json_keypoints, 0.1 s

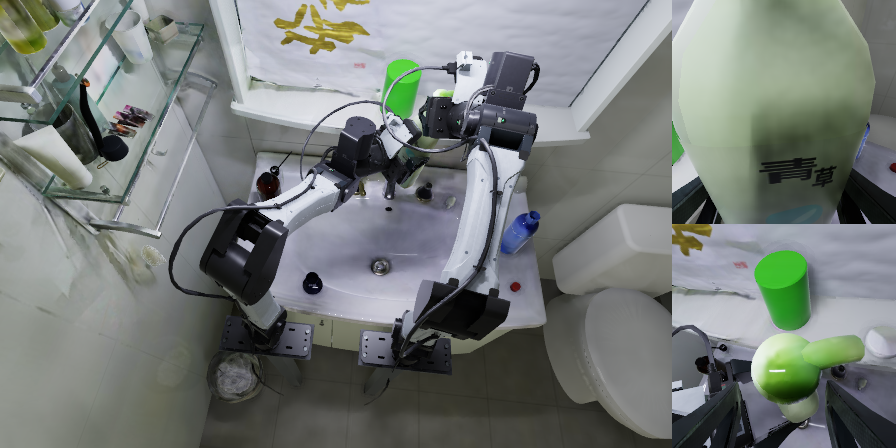R 370 -150 504, 73 30 -61, 25 -95 -17, 58. L 387 -131 379, 56 -80 -23, -82 -56 -7, 71. Camera -174 -3 1031, 48 3 -88, 10 -100 2
{"right": {"points": [281.4, -186.3, 576.9, 359.8, -113.2, 510.3, 379.2, -187.6, 497.2]}, "left": {"points": [319.9, -35.8, 406.8, 349.8, -156.8, 376.3, 424.6, -105.7, 382.3]}}

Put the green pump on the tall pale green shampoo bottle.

{"right": {"points": [262.1, -196.0, 590.3, 341.8, -123.7, 524.3, 361.0, -198.7, 511.9]}, "left": {"points": [319.9, -35.8, 406.8, 366.7, -145.2, 377.6, 407.7, -117.2, 381.0]}}
